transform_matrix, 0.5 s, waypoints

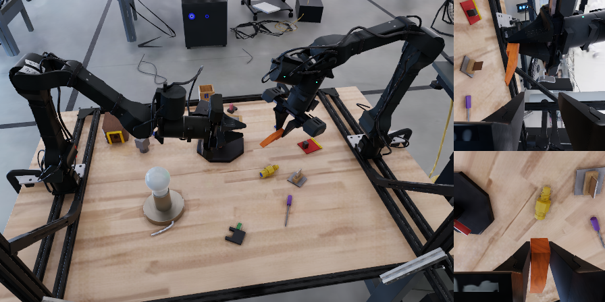R -12 -157 158, -2 33 -94, -82 -55 -17, 16. L -51 -32 211, -4 -99 -17, -16 -16 97, 30. Camera -659 95 726, 72 -11 -69, -15 -99 0
right matrix: 0.572 -0.820 -0.019 -0.012 -0.772 -0.545 0.328 -0.157 -0.279 -0.173 -0.945 0.158; gripper: 0.016
left matrix: 0.986 -0.161 -0.037 -0.051 -0.063 -0.158 -0.985 -0.032 0.153 0.974 -0.166 0.211; gripper: 0.030

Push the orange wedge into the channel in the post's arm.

right matrix: 0.393 -0.920 0.007 0.018 -0.875 -0.372 0.310 -0.163 -0.282 -0.128 -0.951 0.143; gripper: 0.000
left matrix: 0.986 -0.161 -0.037 -0.049 -0.064 -0.165 -0.984 -0.008 0.152 0.973 -0.173 0.231; gripper: 0.031
